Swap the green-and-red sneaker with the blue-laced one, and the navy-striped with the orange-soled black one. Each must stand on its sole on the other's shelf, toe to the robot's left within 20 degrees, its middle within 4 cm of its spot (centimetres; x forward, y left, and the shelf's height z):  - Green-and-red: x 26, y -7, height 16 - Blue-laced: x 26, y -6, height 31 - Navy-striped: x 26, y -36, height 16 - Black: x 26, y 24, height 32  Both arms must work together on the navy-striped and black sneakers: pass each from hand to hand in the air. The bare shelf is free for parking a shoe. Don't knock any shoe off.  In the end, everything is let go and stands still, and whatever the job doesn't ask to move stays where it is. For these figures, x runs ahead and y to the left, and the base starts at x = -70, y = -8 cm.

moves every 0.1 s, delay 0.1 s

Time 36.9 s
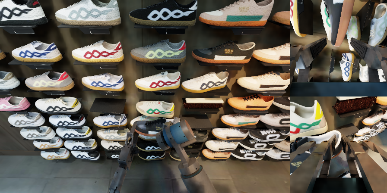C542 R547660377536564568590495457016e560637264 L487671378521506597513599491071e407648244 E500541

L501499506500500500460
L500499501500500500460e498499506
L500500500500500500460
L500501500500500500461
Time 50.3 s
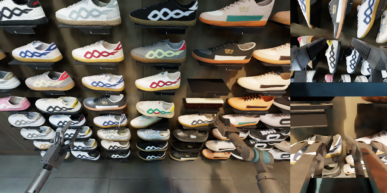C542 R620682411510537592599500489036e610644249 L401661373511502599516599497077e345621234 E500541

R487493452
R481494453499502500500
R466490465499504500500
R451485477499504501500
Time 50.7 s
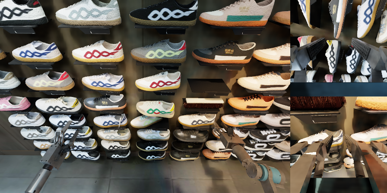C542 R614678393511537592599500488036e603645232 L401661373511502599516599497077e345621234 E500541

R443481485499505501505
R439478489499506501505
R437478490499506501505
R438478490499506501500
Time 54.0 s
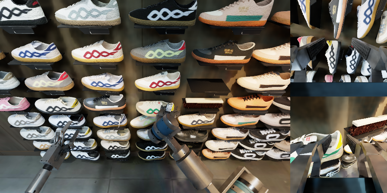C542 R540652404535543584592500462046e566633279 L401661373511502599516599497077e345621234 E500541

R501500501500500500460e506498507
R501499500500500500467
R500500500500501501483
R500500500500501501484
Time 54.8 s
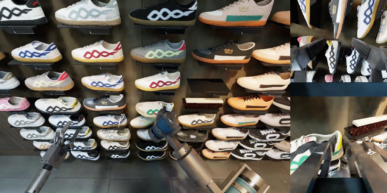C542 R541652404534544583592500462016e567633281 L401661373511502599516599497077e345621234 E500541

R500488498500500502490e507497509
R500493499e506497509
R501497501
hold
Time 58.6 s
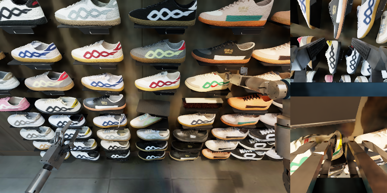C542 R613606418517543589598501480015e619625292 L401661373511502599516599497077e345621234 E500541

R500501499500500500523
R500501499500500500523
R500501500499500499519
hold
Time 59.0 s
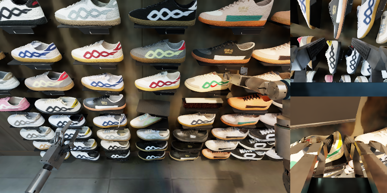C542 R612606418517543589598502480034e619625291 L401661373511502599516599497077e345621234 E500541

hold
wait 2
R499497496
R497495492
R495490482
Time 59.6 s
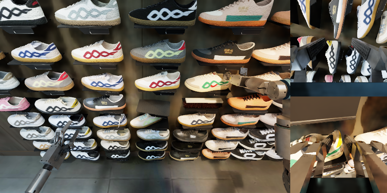C542 R612606417518543588598501480036e619625292 L401661373511502599516599497077e345621234 E500541

R493486474
R491487463502503500500
R490489455503505500500
R484505460505504500500
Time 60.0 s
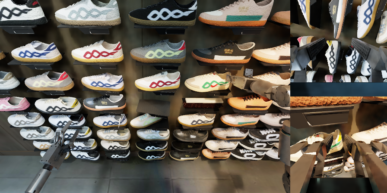C542 R609600404520541589597501477036e619627289 L401661373511502599516599497077e345621234 E500541

R479520466508504500500
R473540480508500499500
R468551493509496498500
R467557497509493498505
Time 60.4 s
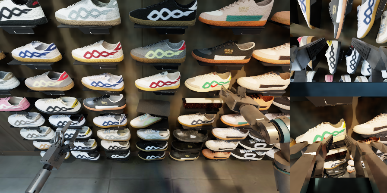C542 R598611392522530593597505475036e618637270 L401661373511502599516599497077e345621234 E500541

R466558498508491497505e504512433
R466559498506489496505e505505445
R464559498505486497500
R465557499504483497500
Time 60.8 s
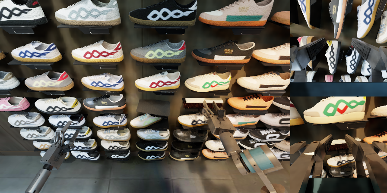C542 R583635392508518598599505491040e622642246 L401661373511502599516599497077e345621234 E500541

R465557499503481496500
R465557499502478497505
R465557499500476498505
R465556499500476498505
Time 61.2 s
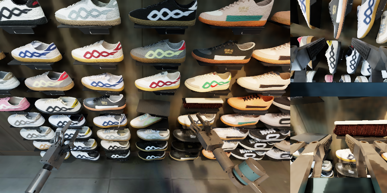C542 R567661391479514597598502521043e629640239 L401661373512502599516599497077e345621234 E500541

R465554500501476499500e501500523
R470546502500479500500
R476537506500483501500
R485522509501490500500e485504523
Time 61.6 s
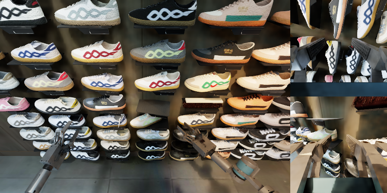C542 R555683391449515584585500552046e631638248 L401661373511502599516599497077e345621234 E500541

R492507509501497500500
R497503504
hold
hold
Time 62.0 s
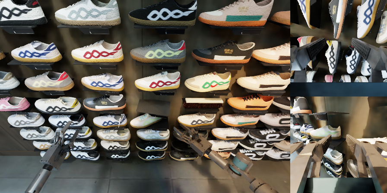C542 R551688393443514581582500557046e627640254 L401661373511502599516599497077e345621234 E500541

hold
R495498507
R490497513
R483493523
R478491530499499500500
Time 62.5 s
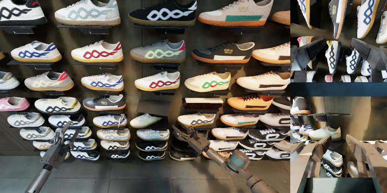C542 R548686398443514581582499557046e625640258 L401661373512502599516599497077e345621234 E500541

R475490533
R475490535
R475494533
R476497531500500499500
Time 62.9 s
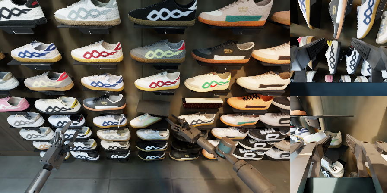C542 R538683412443515581582500558046e617638272 L401661373511502599516599497077e345621234 E500541

R480503527
R483506525
R486509519
R490511514
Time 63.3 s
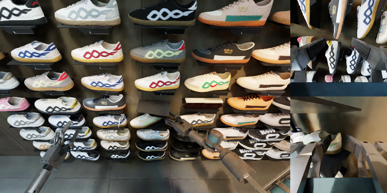C542 R531686423443515581582499558046e605635284 L401661373512502599515599497077e345621234 E500541

R492507510
R494506507
R498503504500500500460
R499500501500500500460
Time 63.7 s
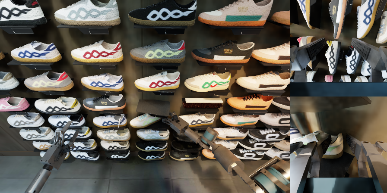C542 R526687427442514580581500558041e595632291 L401661373511502599516599497077e345621234 E500541

R501501500500500500466
R501501500500500499475
R501501500500500499480
R502503499499500499490
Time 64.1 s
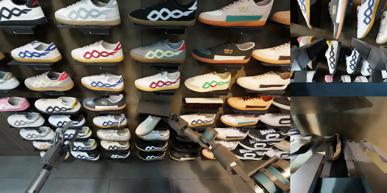C542 R526686428442513580581499559009e594631291 L401661373511502599516599497077e345621234 E500541

R501502500499501500494
R501503500500501500495
R501502499499500500495
R501502499499500500495
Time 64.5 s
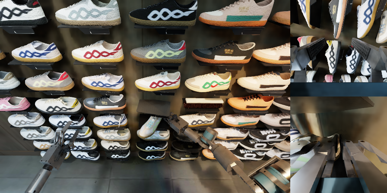C542 R526686428442513581581499558005e594632291 L401661373511502599515599497077e345621234 E500541

R502500499
R501496499
R502493498499500501495
R502489498
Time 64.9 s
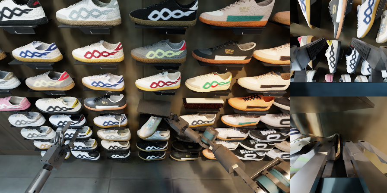C542 R527686427443515581581499558005e597633289 L401661373511502599516599497077e345621234 E500541

R501491499500500501495
R501493499
R501496500
R500499500
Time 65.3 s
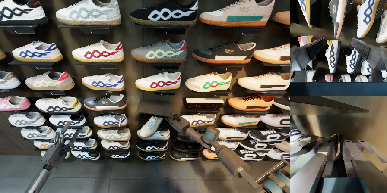C542 R528685426443515581582499558005e601634287 L401661373511502599515599497077e345621234 E500541

hold
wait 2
R502499499500503501495
R505499497499507501495
R509500494499512501495
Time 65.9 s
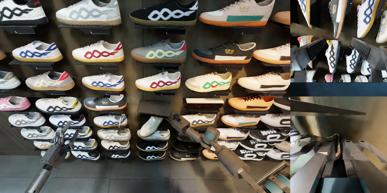C542 R529684426446515583584499555005e600635284 L401661373511502599515599497077e345621234 E500541

R512502491499517500495
R513503490498519500495
R513504489497520501495
R513503489498520502495
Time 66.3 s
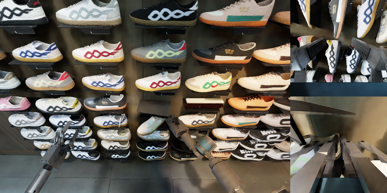C542 R534684423468517593595498532005e589641271 L401661373511502599516599497077e345621234 E500541

R512503487498520502495
R512504487498520503495
R510503487498520503495
R510502489498520503495
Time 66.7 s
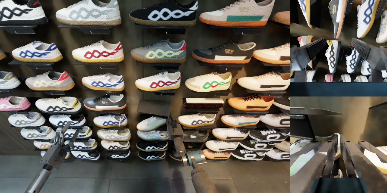C542 R541685419498518598600496503006e558635261 L401661373511502599516599497077e345621234 E500541

R511502490499519504495
R513505492499516502495
R509508494499511501495
R502505499500504500495
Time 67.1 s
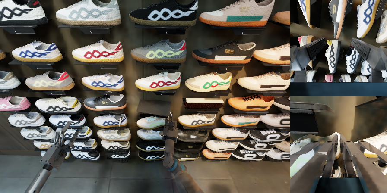C542 R544686415520520596598498480006e551630264 L401661373511502599516599497077e345621234 E500541

R500504501500501499495
R500501500
hold
hold
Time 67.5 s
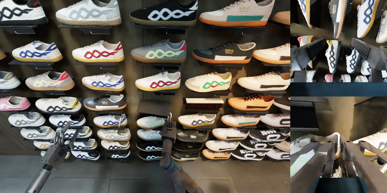C542 R544687415522519596597498478006e551629267 L401661373511502599516599497077e345621234 E500541

hold
R500500500500500500532
R499500500500500500532
R500500500500500500524
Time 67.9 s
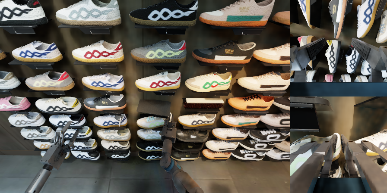C542 R544686415522519596597498478021e551629267 L401661373511502599516599497077e345621234 E500541

R500500500500500500507
hold
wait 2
R498498496
R497496492
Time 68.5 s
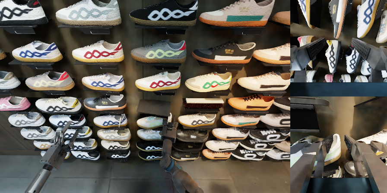C542 R545686415523519596597498477036e551629266 L401661373511502599516599497077e345621234 E500541

R494494481
R491492472
R490493461505495501500
R488494453510491500500
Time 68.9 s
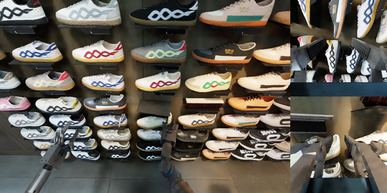C542 R542682406521516596598499479036e552633255 L401661373511502599516599497077e345621234 E500541

R495501457508486498500
R501506464507482498500
R512511478500481497510e575523472
R520513493494480496510e584517486
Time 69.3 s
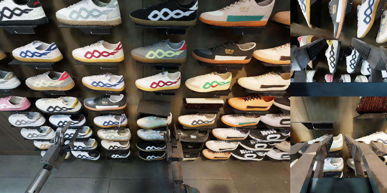C542 R540683390499506600600501501038e569642236 L401661373511502599516599497077e345621234 E500541

R520511504491488498509
R515509511489495497500
R506503512494498500500
R503500511
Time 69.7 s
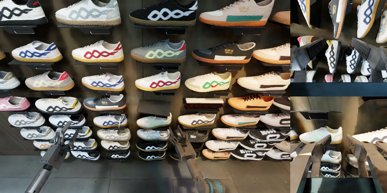C542 R545687391483519597599499517047e589646234 L401661373511502599516599497077e345621234 E500541

R501499506
hold
hold
hold
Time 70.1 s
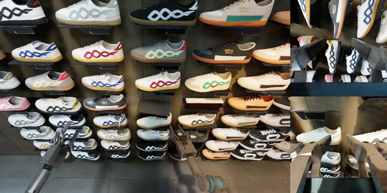C542 R546687394483519597599499517047e589646237 L401661373511502599516599497077e345621234 E500541

R499499506500501500500
R497497511500503500500
R494493521500506501500
R492492528499508501500
R492495531500506501500
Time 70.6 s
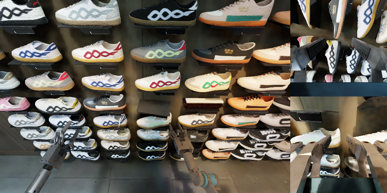C542 R546686400490520597599499511047e581645241 L401661373511502599516599497077e345621234 E500541

R494498532500503502500
R499502529
R499504526
R500506520
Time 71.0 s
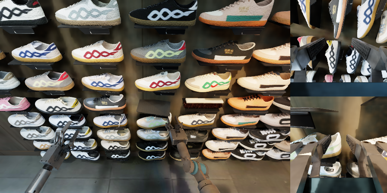C542 R544686412494520598600501506047e573643252 L401661373511502599516599497077e345621234 E500541

R501505516
R501504511
R501501508
R500500504500500500460
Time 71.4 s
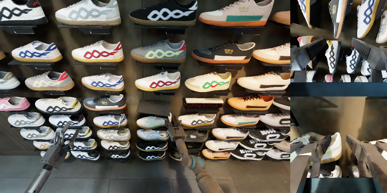C542 R543689419494520598600501506047e574642261 L401661373511502599516599497077e345621234 E500541

R500500501500500500460
R500500500500500500465
R500501500500500500483
R500500500500500500487
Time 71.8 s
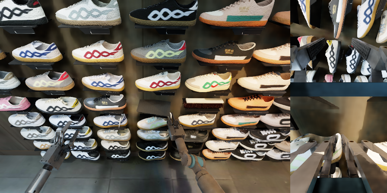C542 R543688420493519598600500507014e574641263 L401661373511502599516599497077e345621234 E500541

R500500500500500500488
R500500500500500500488
hold
R500496499500500501490
R500491498
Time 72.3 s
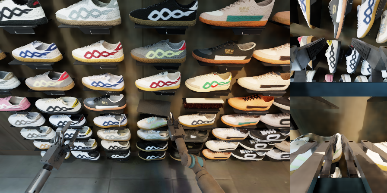C542 R543688420494519598600499507013e574641263 L401661373511502599516599497077e345621234 E500541

R500491498
R500490499500501501490
R500493500
R500497500
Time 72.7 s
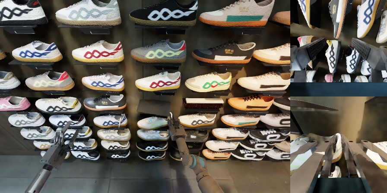C542 R544686419494521598600500506013e573642260 L401661373511502599516599497077e345621234 E500541

hold
hold
hold
R500499496
R500499492
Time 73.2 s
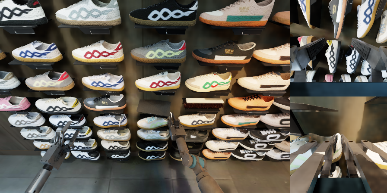C542 R544686418494521598600501506012e572642258 L401661373511502599516599497077e345621234 E500541

R500500480500501500490
R501500470500503500490
R500501459500506501490
R500502451500508501490
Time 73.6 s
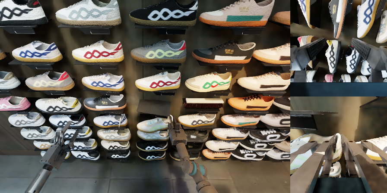C542 R544685409497520598600500503012e569642248 L401661373511502599516599497077e345621234 E500541

R499497451500503501490
R499493453499498500490
R500478466498494499490
R499463478498491500490
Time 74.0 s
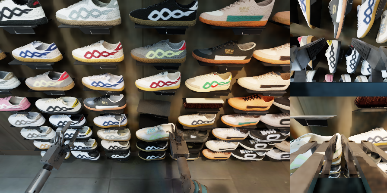C542 R544683391500520598600501499012e565640230 L401661373511502599516599497077e345621234 E500541

R500448488498493500490
R500442494498495499490
R500444501498501501490
R500452505498506500490
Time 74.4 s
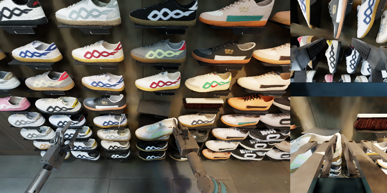C542 R544659385491524597600500510012e563637220 L401661373511502599516599497077e345621234 E500541

R500468518499511501490
R501483529499514501490
R504489542500515496490e505513554
R510490553501517496490e505512568
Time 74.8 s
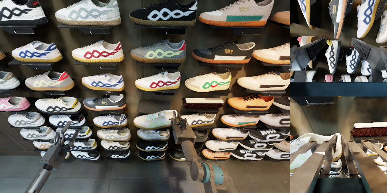C542 R542651391501527596600504498012e551632227 L401661373511502599516599497077e345621234 E500541

R514487559503513495490e510510571
R512486558504508496490e514507567
R505494539502501496490
R501503528
